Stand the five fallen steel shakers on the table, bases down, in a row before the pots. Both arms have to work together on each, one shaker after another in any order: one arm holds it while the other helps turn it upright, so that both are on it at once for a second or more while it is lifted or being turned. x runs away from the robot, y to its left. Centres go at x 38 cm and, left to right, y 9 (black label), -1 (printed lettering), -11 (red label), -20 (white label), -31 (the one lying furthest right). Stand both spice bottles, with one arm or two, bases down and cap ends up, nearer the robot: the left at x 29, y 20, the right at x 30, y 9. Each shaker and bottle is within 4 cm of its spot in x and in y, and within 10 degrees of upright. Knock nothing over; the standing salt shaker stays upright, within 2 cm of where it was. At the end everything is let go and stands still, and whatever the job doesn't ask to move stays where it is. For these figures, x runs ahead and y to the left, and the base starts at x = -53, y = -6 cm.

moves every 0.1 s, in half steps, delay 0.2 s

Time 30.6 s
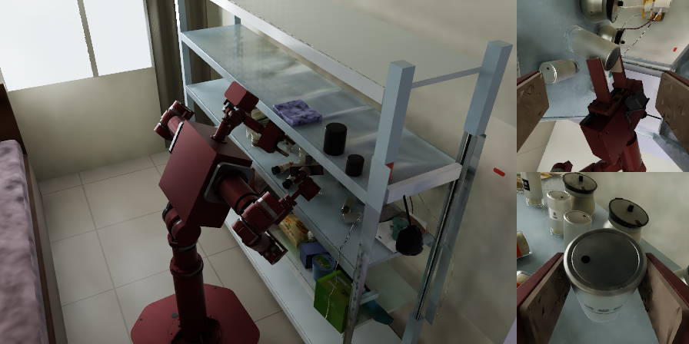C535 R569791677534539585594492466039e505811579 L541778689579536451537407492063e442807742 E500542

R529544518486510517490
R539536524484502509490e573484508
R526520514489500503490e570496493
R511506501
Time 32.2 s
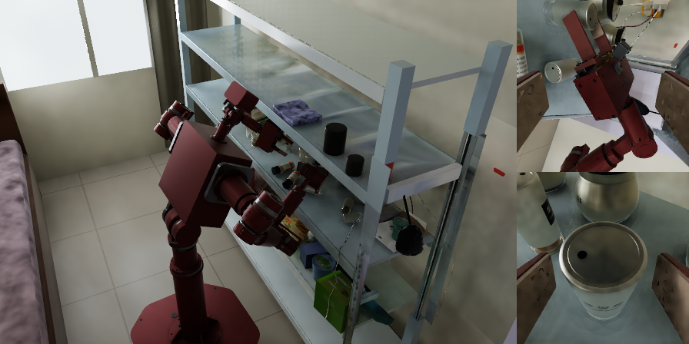C535 R576802682534554577591501459057e518808582 L541778690579536451537407492063e441807741 E500542

hold
hold
R494490490 L511502488503504495500
R489480478 L521502475504508489500
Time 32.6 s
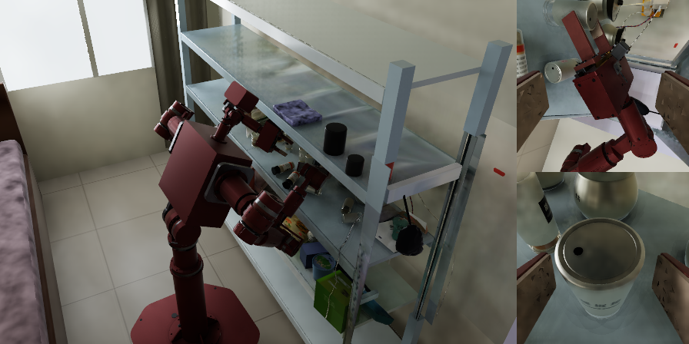C535 R577802682534554577591501459057e519808581 L541778690579536451537407492063e441808741 E500542

R490468451500502500500 L538504448506516476500
R491460429500504500500e523514474 L554504427510524469500
R512476411500508500506e531522460 L562504416510528465500
R535496398500512500506 L564504412508528461500e535506457
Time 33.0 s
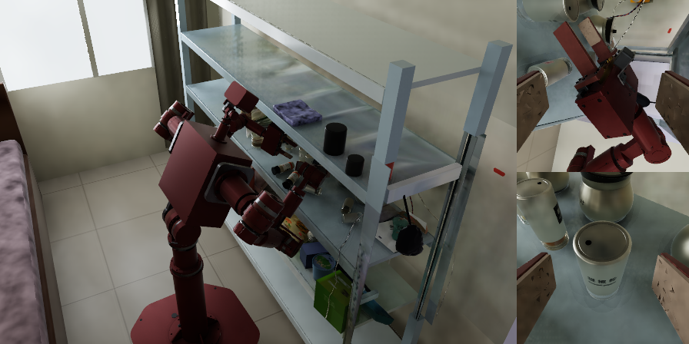C535 R574795672535554576590501457057e519810578 L549779680578526444519404482063e443809736 E500542

R543504393499516502500 L562504416507524463500e539502458
R547512389497518501500 L561502417506522464500
R548512392500516500500 L542500443502516476500
R549514390499516502500 L527500463499510486500
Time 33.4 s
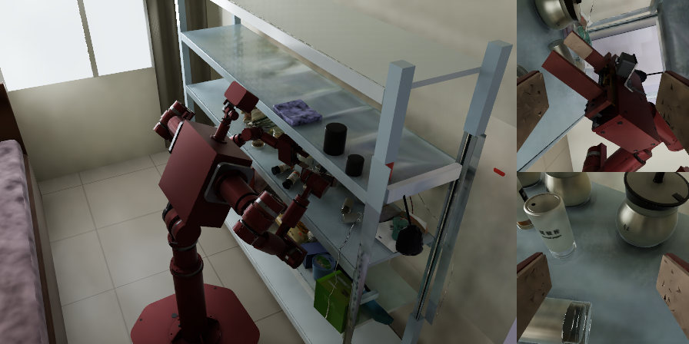C535 R582795650543554572586501448063e523815569 L562780662571508430486404474063e449810729 E500542

R546514395497516501500 L512498482499506493500
R544512399498516499500 L503498495
R530508428500510500500
R519506458499506502500
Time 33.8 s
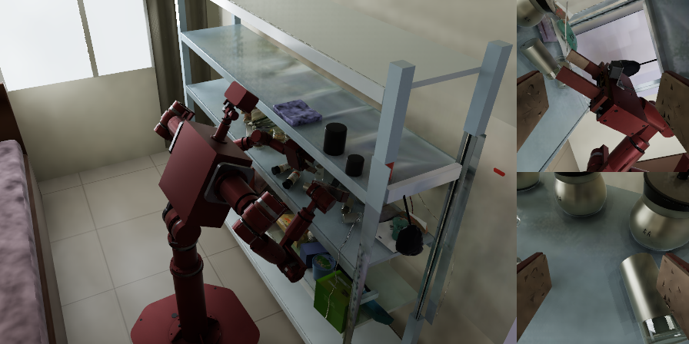C535 R592797627551555566579500438063e526818560 L566779657568504426478405476063e454808727 E500542

R509502480
R503500495
hold
hold
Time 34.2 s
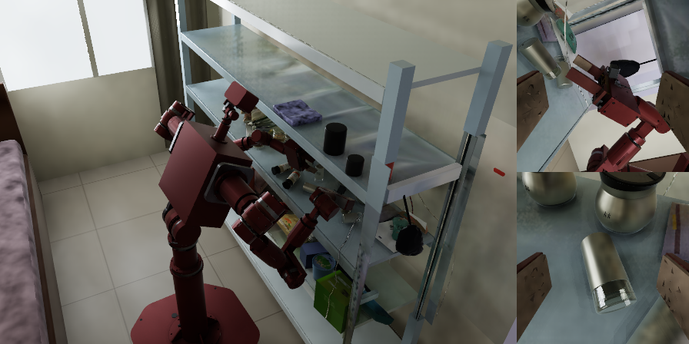C535 R595798621553555564577501436063e528819555 L566779657568504426478405476063e454808727 E500542

hold
R504514505495486502500
R510528508490474506500
R517542511484464512500
R521552516480458512500
R516540516484476509500
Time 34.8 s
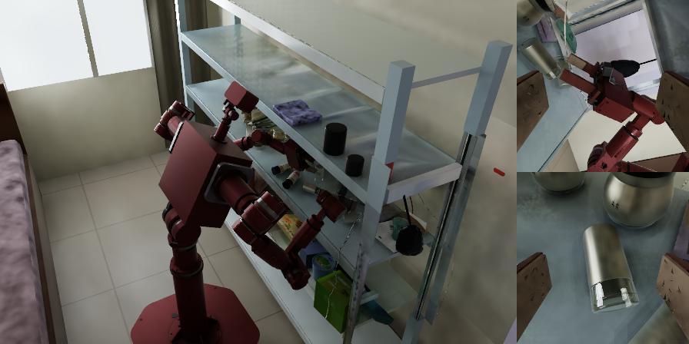C535 R596804623538563568587500451063e533818554 L566779657567503426478405476063e454808727 E500542

R508530514490494506500
R505520512494498503500e497496519
R505516507495500502500e494496519
R502508505497500501464
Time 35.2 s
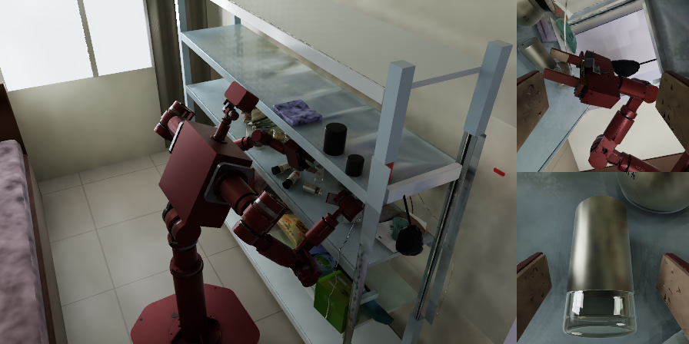C535 R599811625528570566592501461063e540815554 L566779657567503426478405476063e454808727 E500542

R499504502499500502464
R500502500500500500488
R500500500500500500489
R500500500500500500489
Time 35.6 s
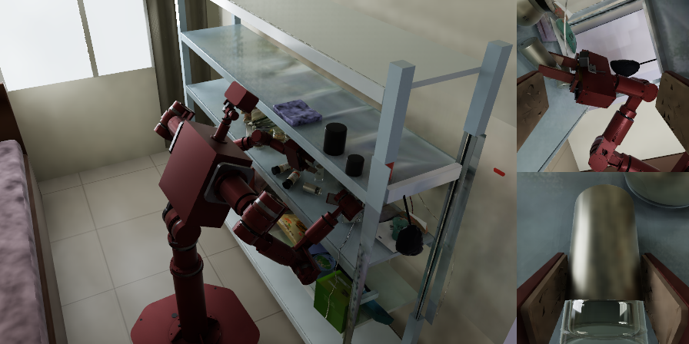C535 R599812626527571565592501461039e539815556 L566779657567503426478405476063e454808727 E500542

R500500500500500500489
R500490500503500499490
R500478500505500498490
R485448506517500493490
R473424512527498488490
R445422529526496489490 L505500496
R424426543523494492490 L508500489
R413432551518494492490 L510500485
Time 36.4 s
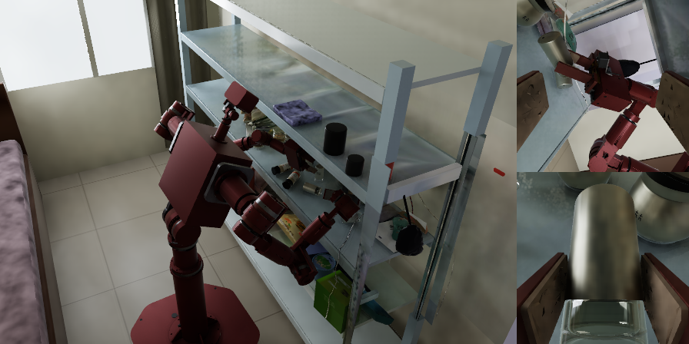C535 R594798629531557576592501461039e535815558 L566779657567504426479405476063e455808726 E500542

R412436552515494494490e461496542 L512500486
R435454540511494497490 L508500493
R459470525506496497490
R480486512
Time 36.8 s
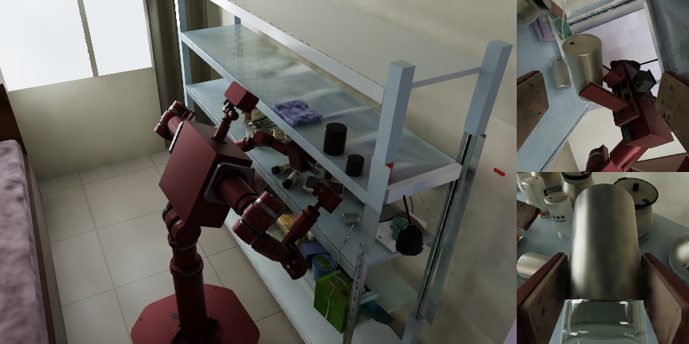C535 R576785639529547583594501466039e528815564 L568779654567504426479405476063e456807725 E500542

R494496503
hold
hold
L513502489
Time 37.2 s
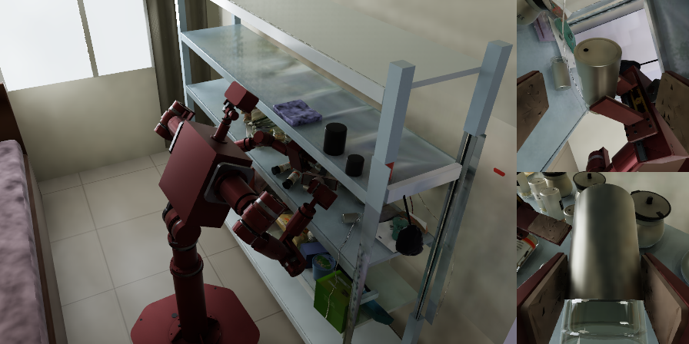C535 R575784640530546584594501466039e527815566 L568779654567504426479405476063e457807724 E500542

L525504479
L536504467
L544504458
L532502467500500500492
Re510502490 L518500480500500500492
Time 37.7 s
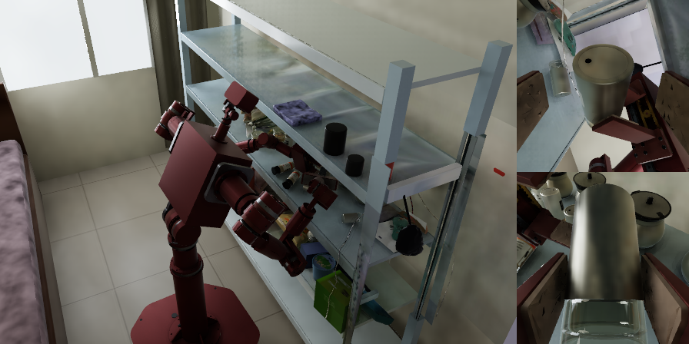C535 R575784640530546584594501466039e527815566 L576781648568504426479405476063e461805721 E500542

Re511502488 L510500490500500500469
L503500495500500500471e506490515
L501500498500500500489e503488520
L503502499502500501489
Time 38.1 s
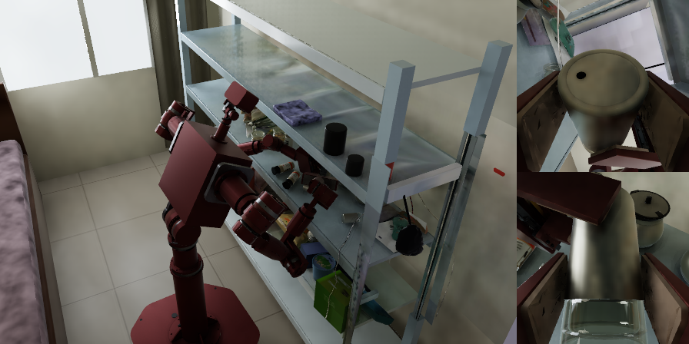C535 R575784640530546583594501466039e528815565 L578781645568503427478405476039e465803718 E500542

R499502502504500500490 L503500499504500500489
R499502502508500498490 L500498500506500497490
R499500502514500496490 L498498499512500495490
R500500500519498494490 L498498499519500494490
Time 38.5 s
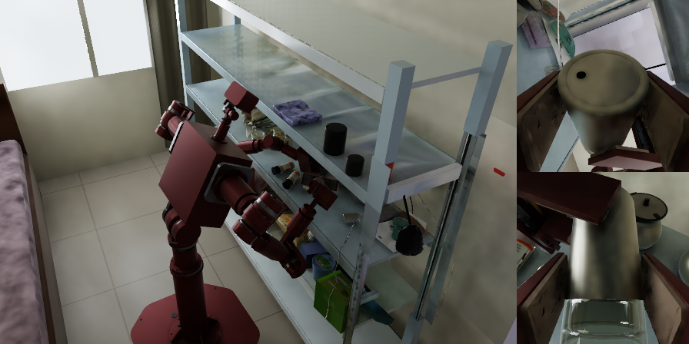C535 R576783640531544585594501465039e525817563 L579780645568505427477406473040e466801721 E500542

R498502499522498494490e458530452 L501498498522500494490e513476523
R498500499524500493490e453530449 L501496498525500491490e514474524
R497502501524500493490 L500496500525500491490
R499502502525500491490 L499498497525500491490
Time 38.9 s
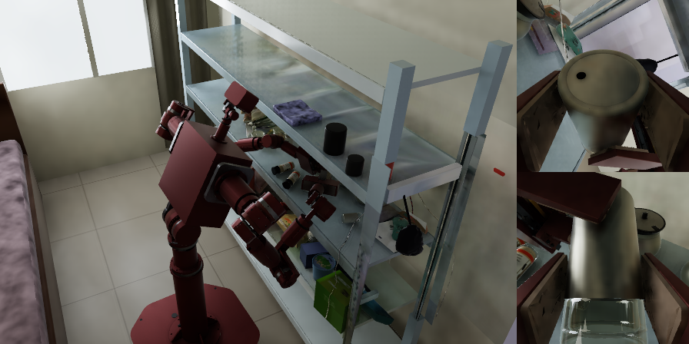C535 R576783640533528590594501466039e516822555 L579779645568513428472413458040e468798724 E500542

R498502499525500491490 L499496497525500491490
R497502501526500494490 L499496497525500491490
R497502501524500493490 L499496497524500493490
R497502501522500494490e474508461 L499498497522500494490
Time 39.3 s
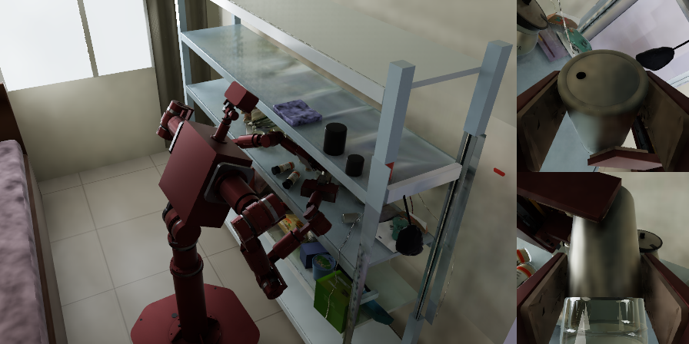C535 R576784641534508594594501466039e505826547 L578778644570521431466425443040e471793726 E500542

R497502501516498495490e487506470 L498498499516500495490
R500502500511500497490 L498498499511498497490
R498500499508500498524 L500500500508498498490
R498500499504500497524 Le503488511
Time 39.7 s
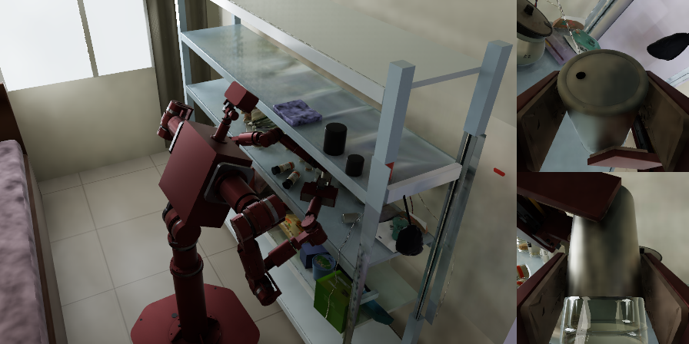C535 R576783641534494594594501466039e500827541 L578778644571527435464435434040e473790727 E500542

R500500500502500501508 Le503490511
hold
hold
hold
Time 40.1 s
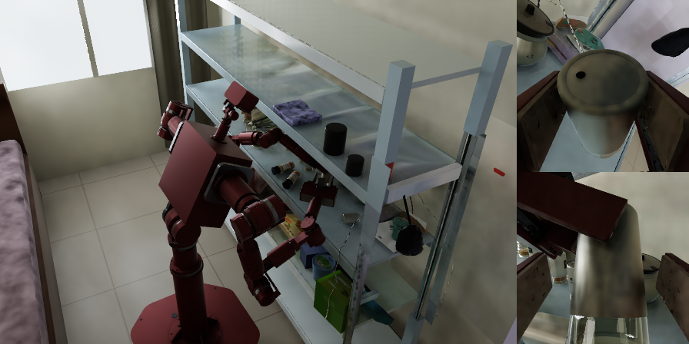C535 R575782641534491594594500466062e498827540 L578779643571529435464436432040e473789727 E500542

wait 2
R496502486
R490504472
R481506444 L510508494512498495490
R471510420 L520516488523496492490
R470512413 L539534478545494484490
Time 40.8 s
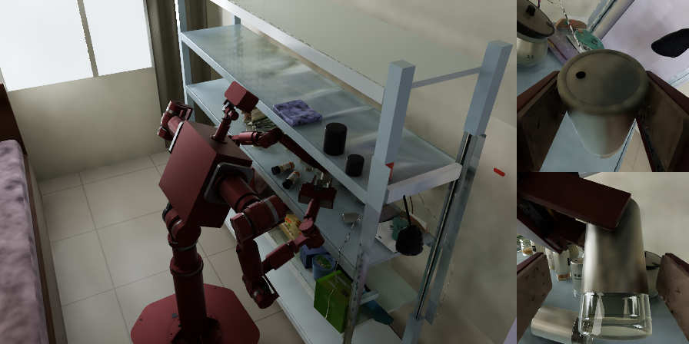C535 R572783635533491594594501467062e495827534 L579779644572529437464439430040e475788725 E500542

R470512410 L556546469565490477490
R477510435 L558550466566492479490
R485510460 L553554470563494485490e544450437
R494504481 L536552481542496489490e528468458
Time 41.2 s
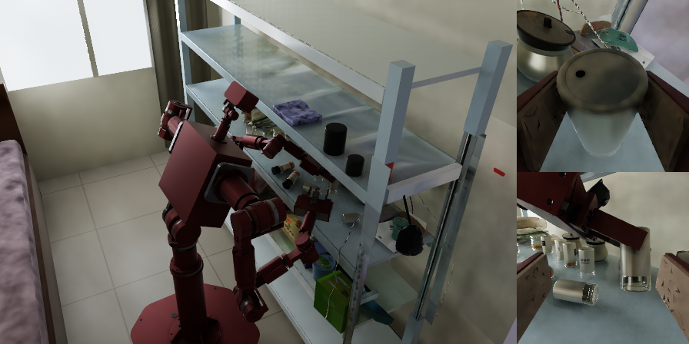C535 R566786618533492594594501467062e488826521 L589788638580541456463477410040e480784717 E500542

R498502495 L520550488524498493490
L507542495510498499490
L503530499
L501520498
